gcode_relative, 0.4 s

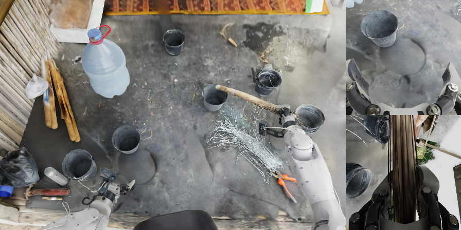R 645 -471 346, 92 0 -39, 38 22 90, 29. L 368 242 227, 86 -28 -42, -31 -95 0, 125. Camera 79 -3 1352, 47 2 -88, 2 -100 -1

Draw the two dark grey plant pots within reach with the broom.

T1 G91 G1 X35.3 Y-21.1 Z-20.4 A0.9 B-0.1 C-0.9 S0.0
T2 G91 G1 X0.0 Y0.0 Z0.0 A0.0 B0.0 C0.0 S126.2
